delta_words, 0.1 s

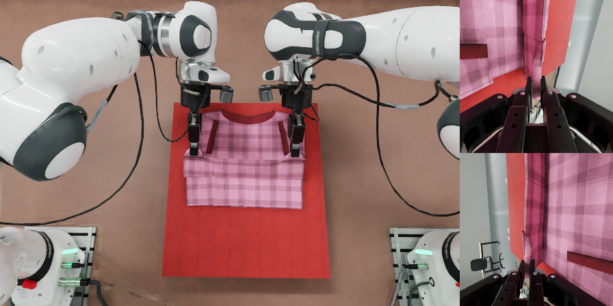R 153 879 304, 0 53 -85, 2 85 53, 11. L -109 880 310, -6 55 -83, 5 -83 -56, 12. Camera 1033, -2 95 32, 100 2 0

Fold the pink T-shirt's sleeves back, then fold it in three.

R left 5 down 21 away 11 tipnear 3 ccw 1 close 11 L right 18 down 20 away 8 tipnear 4 cw 1 tipright 3 close 12
